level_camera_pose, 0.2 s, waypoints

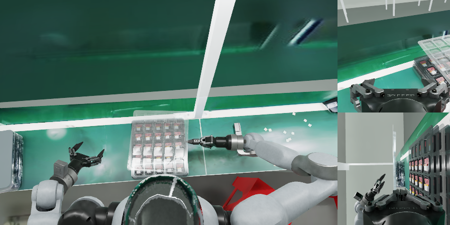R 81 1136 332, -100 6 4, 6 100 -1, 2. L -334 1091 302, 27 59 76, 95 -2 -32, 102. Camera 1287, -1 92 39, 100 1 0
R520784333400506504506600499002 L416773325527559576595498468102

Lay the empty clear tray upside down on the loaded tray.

R522774332401509511508600498000 L417773325527559576595498468102
